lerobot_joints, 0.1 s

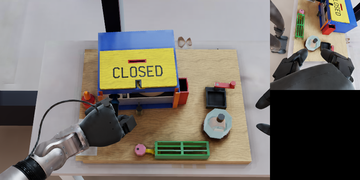R joints -2 -81 10 -4 26 3 1, 303 -244 189, 22 63 -74, 95 3 31, 30, tips -12 57 127, -12 95 125, -47 34 57. L joints -32 52 -53 2 79 -5 31, 325 74 86, 50 -16 -85, 7 -97 23, 13, tips 23 67 118, 26 86 123, 51 33 44. Camera 3 2 892, 45 3 -89, 4 -100 -1
{"right_j1.pos": -2.1, "right_j2.pos": -80.8, "right_j3.pos": 9.7, "right_j4.pos": -4.4, "right_j5.pos": 25.7, "right_j6.pos": 2.9, "right_j7.pos": 0.8, "right_grip.pos": 32, "right_thumb_x.pos": -11.8, "right_thumb_y.pos": 56.8, "right_thumb_z.pos": 127.3, "right_index_x.pos": -12.5, "right_index_y.pos": 95.4, "right_index_z.pos": 124.6, "right_middle_x.pos": -47.3, "right_middle_y.pos": 34.2, "right_middle_z.pos": 56.8, "left_j1.pos": -32.1, "left_j2.pos": 51.6, "left_j3.pos": -53.2, "left_j4.pos": 2.3, "left_j5.pos": 78.8, "left_j6.pos": -4.7, "left_j7.pos": 30.6, "left_grip.pos": 14, "left_thumb_x.pos": 22.6, "left_thumb_y.pos": 66.9, "left_thumb_z.pos": 118.4, "left_index_x.pos": 26.3, "left_index_y.pos": 86.5, "left_index_z.pos": 122.9, "left_middle_x.pos": 51.1, "left_middle_y.pos": 33.1, "left_middle_z.pos": 44.4}

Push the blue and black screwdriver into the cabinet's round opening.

{"right_j1.pos": -2.1, "right_j2.pos": -80.8, "right_j3.pos": 9.7, "right_j4.pos": -4.4, "right_j5.pos": 25.7, "right_j6.pos": 2.9, "right_j7.pos": 0.8, "right_grip.pos": 38, "right_thumb_x.pos": -11.8, "right_thumb_y.pos": 57.2, "right_thumb_z.pos": 127.2, "right_index_x.pos": -12.2, "right_index_y.pos": 94.5, "right_index_z.pos": 124.4, "right_middle_x.pos": -47.3, "right_middle_y.pos": 34.2, "right_middle_z.pos": 56.8, "left_j1.pos": -35.2, "left_j2.pos": 49.5, "left_j3.pos": -52.8, "left_j4.pos": 7.9, "left_j5.pos": 77.4, "left_j6.pos": -6.8, "left_j7.pos": 32.6, "left_grip.pos": 0, "left_thumb_x.pos": 22.7, "left_thumb_y.pos": 66.9, "left_thumb_z.pos": 118.4, "left_index_x.pos": 26.4, "left_index_y.pos": 86.6, "left_index_z.pos": 122.9, "left_middle_x.pos": 51.0, "left_middle_y.pos": 33.2, "left_middle_z.pos": 44.3}
